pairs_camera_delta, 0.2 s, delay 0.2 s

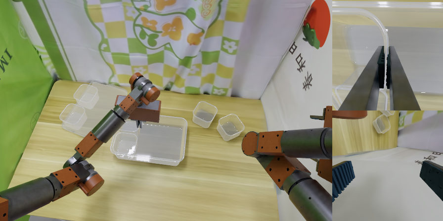R 373 66 634, 6 -4 100, 9 -99 -5, 88. L -106 55 1017, -5 51 86, 99 13 -2, 2. Camera 953, 0 -52 -85

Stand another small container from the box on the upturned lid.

R: rotation rx=+0.0 ry=-0.1 rz=+0.0 | L: position x=+1 y=-13 z=-21 rotation rx=+0.1 ry=+0.2 rz=-0.2 grip=-2
